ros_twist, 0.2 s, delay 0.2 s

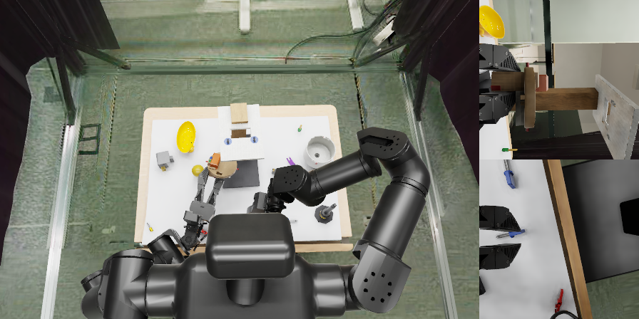R 239 -55 77, -6 16 -99, 21 97 15, 20. L 389 88 145, 96 -27 7, -27 -96 -1, 28. Camera 3 16 1334, 34 -1 -94, -2 -100 1

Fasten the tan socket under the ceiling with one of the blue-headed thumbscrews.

right_twist: {linear: {x: -0.016, y: 0.015, z: 0.003}, angular: {x: 0.35, y: -0.11, z: -0.59}}
right_gripper: {position: 0.020}
left_twist: {linear: {x: 0.002, y: -0.005, z: 0.115}, angular: {x: 0.25, y: 0.14, z: -0.62}}
left_gripper: {position: 0.014}
